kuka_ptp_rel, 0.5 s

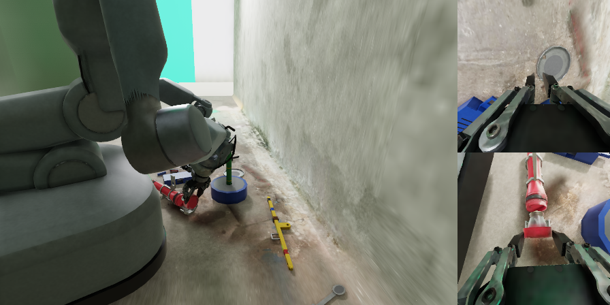R joints -62 59 -20 97 -33 -20 -59, 187 -14 68, -12 41 -90, 97 26 -1, 55. L joints 35 -47 30 -72 -136 12 -42, 463 241 50, 23 -20 -95, 72 -62 30, 16. Camera -104 -749 558, 49 79 -36, 85 -52 0

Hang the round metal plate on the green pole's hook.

R: PTP_REL {A1 -0.01, A2 1.37, A3 -0.67, A4 -1.75, A5 -1.29, A6 -0.06, A7 0.88}
R: GRIP(14.1)
L: GRIP(15.9)
